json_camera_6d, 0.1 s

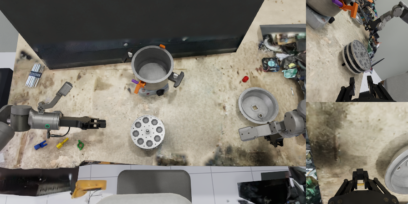R 430 129 812, 13 32 94, -15 -93 33, 12. L -175 76 762, 97 8 24, 22 18 -96, 26. Camera 849, 0 -34 -94
{"right": {"position": [0.430, 0.129, 0.812], "rotation": [-0.981, 0.182, 0.072, -0.148, -0.930, 0.335], "gripper": 0.012}, "left": {"position": [-0.175, 0.076, 0.762], "rotation": [0.124, -0.979, -0.160, 0.220, 0.185, -0.958], "gripper": 0.026}}

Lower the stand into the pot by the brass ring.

{"right": {"position": [0.392, 0.133, 0.813], "rotation": [-0.989, 0.122, 0.080, -0.088, -0.935, 0.343], "gripper": 0.000}, "left": {"position": [-0.175, 0.075, 0.762], "rotation": [0.124, -0.979, -0.161, 0.220, 0.186, -0.958], "gripper": 0.026}}
